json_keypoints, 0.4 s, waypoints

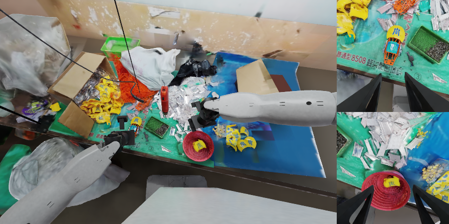R 415 -98 141, 1 2 -100, 29 -96 -2, 78. L 361 275 138, 42 3 -91, 6 -100 -1, 45. Base. Head 0 64. Camera 163 57 827, 44 1 -90, 1 -100 -1
{"right": {"points": [414.3, -100.5, 261.0, 400.9, -51.5, 141.8, 429.6, -144.8, 140.2]}, "left": {"points": [311.1, 270.4, 247.5, 362.9, 242.1, 138.0, 359.1, 307.1, 138.8]}, "base": [0.0, 0.0, 0.000], "head": [0.000, 1.116]}

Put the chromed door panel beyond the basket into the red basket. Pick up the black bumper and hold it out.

{"right": {"points": [449.3, -79.8, 230.4, 425.6, -33.1, 111.9, 452.0, -127.5, 109.9]}, "left": {"points": [316.4, 241.2, 234.0, 374.7, 218.3, 126.6, 365.0, 283.2, 127.5]}}
